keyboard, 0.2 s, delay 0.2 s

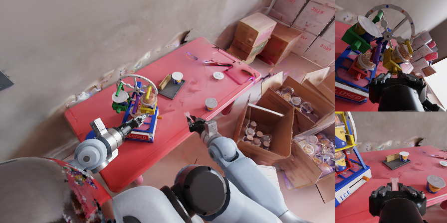R 112 778 481, -32 50 80, 93 -1 38, 18. L -94 666 424, 51 40 76, 70 -71 -9, 16. Camera 883, 0 83 55, 100 0 0

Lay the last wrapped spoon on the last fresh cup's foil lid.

R> d43 f5 w23 e5 j1 x18 L> x16
